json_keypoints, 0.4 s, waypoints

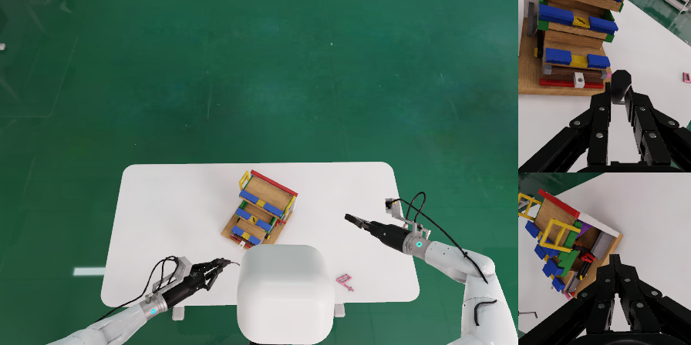R 532 -298 243, 55 58 -60, 15 -77 -62, 0. L 379 127 158, 61 -73 -32, -63 -69 36, 15. Camera 75 8 1393, 47 1 -88, 4 -100 1
{"right": {"points": [466.3, -368.1, 314.6, 530.7, -290.2, 249.2, 533.8, -305.6, 236.9]}, "left": {"points": [306.5, 214.7, 196.5, 368.2, 115.5, 164.1, 390.3, 139.3, 151.7]}}

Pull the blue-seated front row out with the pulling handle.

{"right": {"points": [466.2, -368.1, 314.6, 530.7, -290.2, 249.1, 533.7, -305.7, 236.8]}, "left": {"points": [301.8, 220.0, 191.5, 371.0, 127.8, 156.6, 380.0, 141.2, 144.8]}}
